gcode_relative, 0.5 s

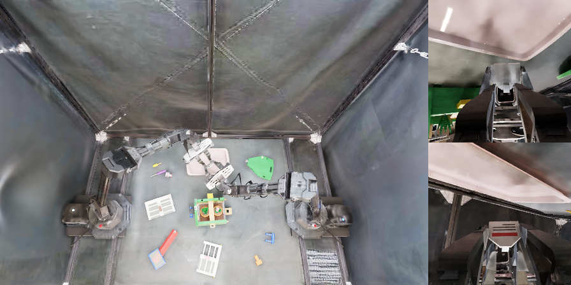R 236 0 70, 74 45 -50, -60 77 -19, 36. L 235 8 94, -32 -45 -83, 60 -78 19, 21. Camera -208 8 1243, 44 -2 -90, 0 -100 3

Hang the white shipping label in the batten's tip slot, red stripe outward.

T1 G91 G1 X0.0 Y0.0 Z0.0 A0.0 B0.0 C0.0 S0.0
T2 G91 G1 X-27.8 Y27.1 Z37.2 A3.0 B-1.9 C-4.5 S21.5
